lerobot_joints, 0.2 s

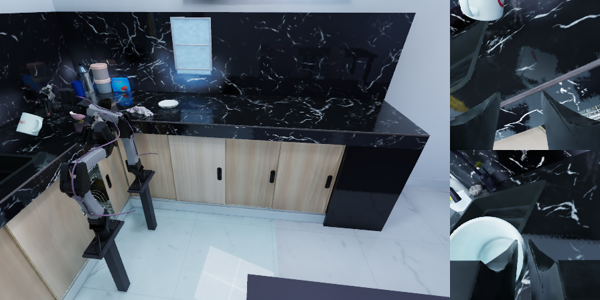R joints 6 91 112 -18 -23 36, 445 -97 135, 87 49 4, 42 -71 -57, 11. L joints -85 77 68 27 -77 47, 197 -57 30, 99 -13 7, -8 -87 -49, 45. Camera -712 956 649, 10 -85 -52, -99 -12 0
{"right_j1.pos": 6.2, "right_j2.pos": 91.4, "right_j3.pos": 111.9, "right_j4.pos": -18.4, "right_j5.pos": -23.0, "right_j6.pos": 35.5, "right_grip.pos": 12, "left_j1.pos": -84.9, "left_j2.pos": 76.8, "left_j3.pos": 67.6, "left_j4.pos": 27.3, "left_j5.pos": -76.7, "left_j6.pos": 46.7, "left_grip.pos": 52}

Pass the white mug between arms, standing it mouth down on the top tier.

{"right_j1.pos": 8.2, "right_j2.pos": 91.9, "right_j3.pos": 106.7, "right_j4.pos": -12.2, "right_j5.pos": -26.6, "right_j6.pos": 44.5, "right_grip.pos": 0, "left_j1.pos": -82.0, "left_j2.pos": 72.9, "left_j3.pos": 73.0, "left_j4.pos": 20.3, "left_j5.pos": -77.1, "left_j6.pos": 56.0, "left_grip.pos": 53}
